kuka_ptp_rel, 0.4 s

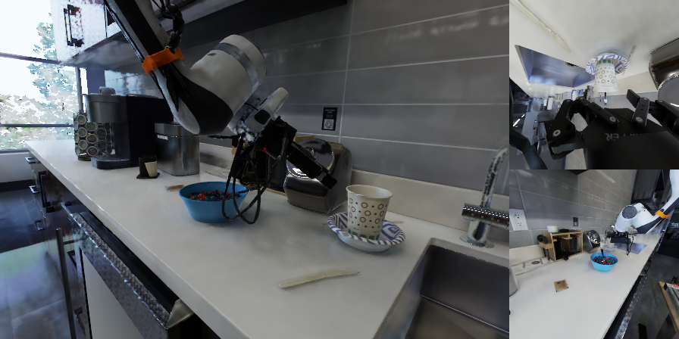R joints -5 3 -24 -133 -97 149 125, 510 -353 136, 30 -76 -57, 93 37 -1, 87. Camera -4 -442 262, 87 45 -21, 46 -89 3

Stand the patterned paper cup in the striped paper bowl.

END
